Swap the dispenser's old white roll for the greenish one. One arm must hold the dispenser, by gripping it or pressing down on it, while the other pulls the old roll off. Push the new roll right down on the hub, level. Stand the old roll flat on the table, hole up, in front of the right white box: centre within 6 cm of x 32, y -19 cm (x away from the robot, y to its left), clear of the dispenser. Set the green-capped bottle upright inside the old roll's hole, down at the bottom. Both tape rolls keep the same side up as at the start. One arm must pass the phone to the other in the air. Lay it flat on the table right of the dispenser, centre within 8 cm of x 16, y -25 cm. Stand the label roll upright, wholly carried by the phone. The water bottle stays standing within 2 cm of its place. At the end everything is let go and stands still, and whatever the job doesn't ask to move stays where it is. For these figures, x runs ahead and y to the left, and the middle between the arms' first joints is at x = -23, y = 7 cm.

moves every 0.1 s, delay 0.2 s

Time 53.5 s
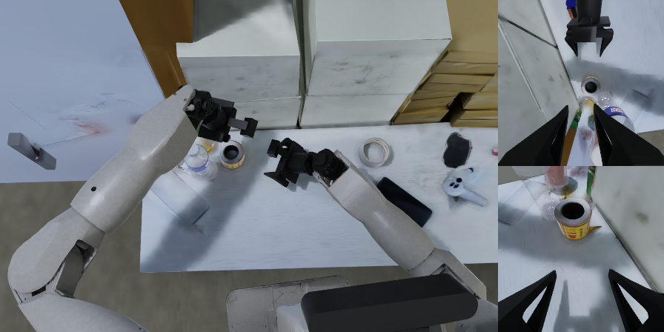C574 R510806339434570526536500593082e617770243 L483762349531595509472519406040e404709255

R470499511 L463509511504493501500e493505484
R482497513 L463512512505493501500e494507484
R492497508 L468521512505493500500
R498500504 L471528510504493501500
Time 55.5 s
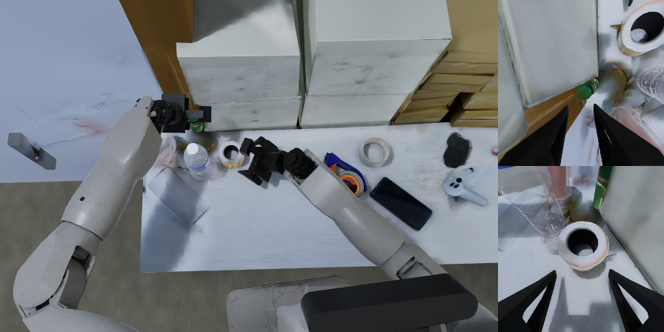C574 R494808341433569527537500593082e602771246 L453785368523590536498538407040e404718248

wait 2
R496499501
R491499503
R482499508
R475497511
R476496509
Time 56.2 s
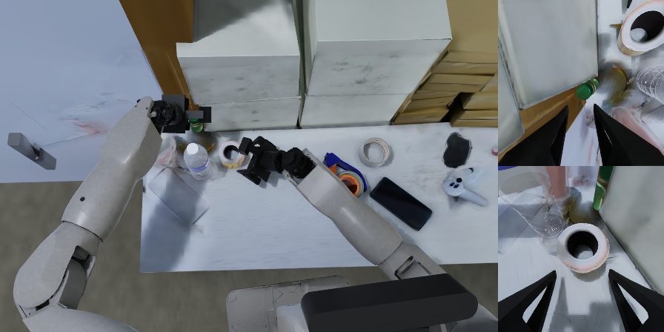C574 R492808342433570527538500593082e600771247 L453785368523590536498537407040e404718248

R481496507
R491499504
R498501502
hold
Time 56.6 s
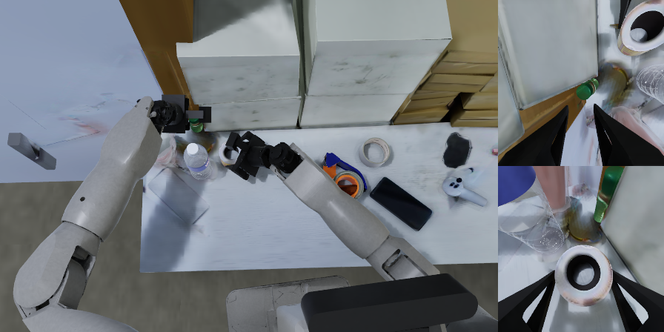C574 R484807345433569527537500593082e594770250 L453785368523590536498537407040e404718248

hold
R501501500499500500494 L501502500
R500501500499500500494 L502505500
R500500500500500500488 L505510500
R500500499500500500488 L507514500
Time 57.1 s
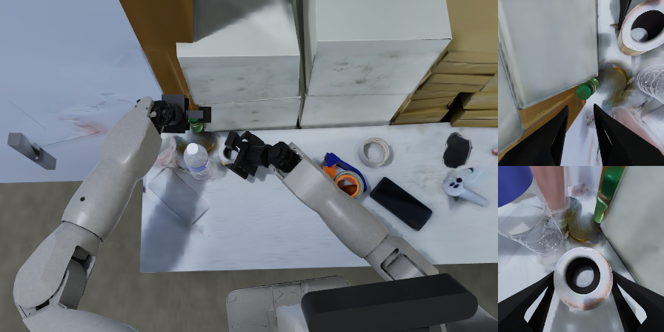C574 R483807346433569527538501593078e593770251 L453785369522590536498538407040e404718248

R503497498500501500488 L510515501500501499500
R505496497500501500488 L511514501
R514489495500503500488 L508512502
R522486493499504500488 L506512502
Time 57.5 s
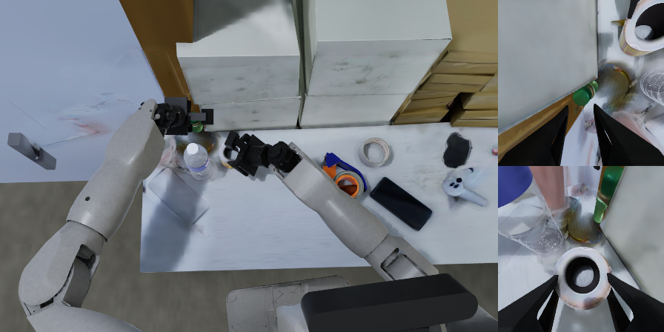C574 R483807345433569527538500593059e593770250 L454790369522590537499538407040e406720248

R533481491500507501494 L505509502
R540480489501509500494 L505508502
R544482486501511501494 L504504501
R543488482500511501504 L503501501
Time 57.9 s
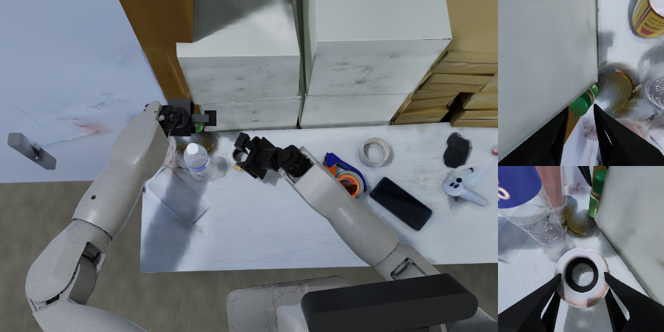C574 R493801343436570531544500590057e599772244 L455794370522590537499538407040e407722249

R537493483499510500500 L502499500
R530493485499508500500 L502500500
R523491489500507501500 L502500500
R521490492501507501500 L502499500
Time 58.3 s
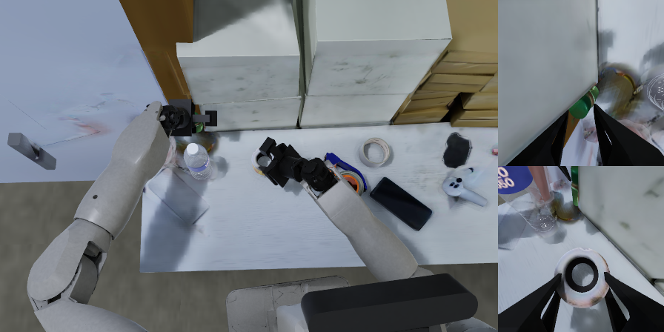C574 R509797337442571540557500582057e606775230 L456795370522590536499538407040e408722250

R524491490500507501500
R529491488500508501500
R538488486501511500500
R543488483500512500500e444502431
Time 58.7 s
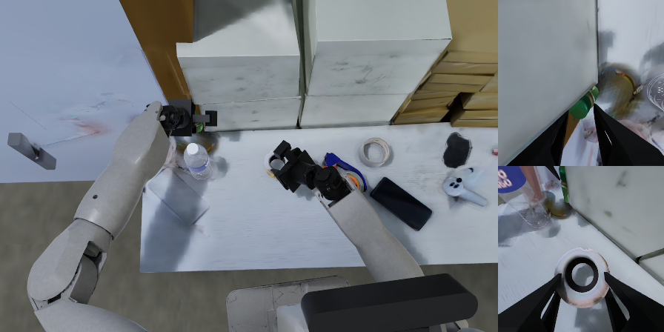C574 R519794335446570546565500576057e607775221 L456795370523590536499538407040e408722250

R549486479499515501500e426498423
R554482473498518503500e423493423
R570480470499522503500e436488423
R585484468499525501500e451484426
